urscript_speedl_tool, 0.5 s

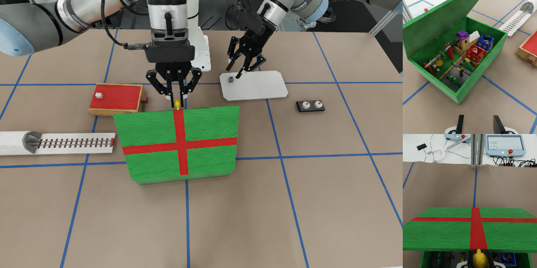R -45 402 277, 5 90 -42, -99 0 -12, 21. L 139 475 464, -42 82 -38, -68 0 74, 44. Camera 707, 4 91 42, 100 -5 0

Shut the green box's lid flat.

speedl(in_tool([-0.056, 0.000, 0.020, 0.00, 0.00, 0.00]), a=5) # right
rq_move(255) # right
speedl(in_tool([0.000, 0.000, 0.000, 0.00, 0.00, 0.00]), a=5) # left
rq_move(127) # left
